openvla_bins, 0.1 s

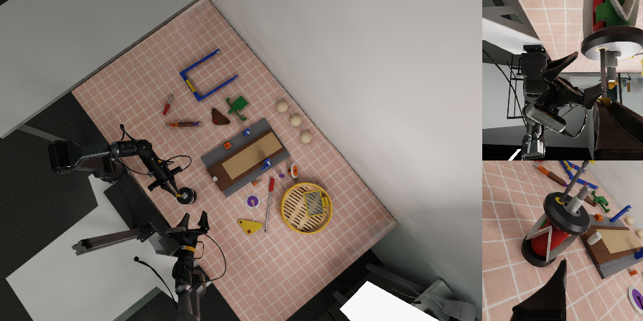R -186 223 1259, 14 -82 55, 85 -19 -50, 86. L -257 124 1211, 48 79 38, 83 -55 9, 9. Camera 1400, 0 -14 -99

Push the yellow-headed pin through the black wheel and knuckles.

128 128 128 128 128 128 219 128 128 130 128 128 127 0
